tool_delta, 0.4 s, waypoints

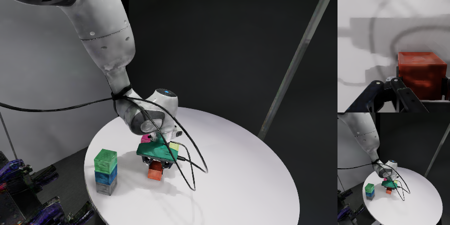R 19 544 518, 0 100 -1, -98 0 19, 49. Camera 573, 6 46 88, 99 -13 0

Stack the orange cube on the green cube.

R502502461500500500460
